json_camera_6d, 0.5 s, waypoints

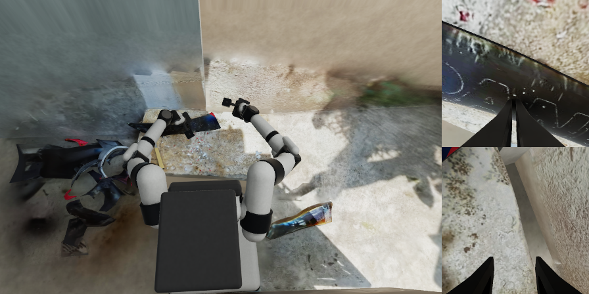R 85 -203 1345, -27 -4 96, 33 -94 5, 34. L -215 -122 1371, -3 21 98, -85 52 -13, 3. Camera 1201, 1 -46 -89
{"right": {"position": [0.085, -0.203, 1.345], "rotation": [-0.906, -0.329, -0.267, 0.326, -0.944, 0.054], "gripper": 0.034}, "left": {"position": [-0.215, -0.122, 1.371], "rotation": [0.534, 0.830, -0.163, -0.845, 0.517, -0.134], "gripper": 0.003}}

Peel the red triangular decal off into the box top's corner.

{"right": {"position": [-0.007, -0.224, 1.374], "rotation": [-0.595, -0.765, -0.245, 0.752, -0.638, 0.167], "gripper": 0.033}, "left": {"position": [-0.214, -0.119, 1.374], "rotation": [0.532, 0.829, -0.170, -0.846, 0.516, -0.133], "gripper": 0.004}}
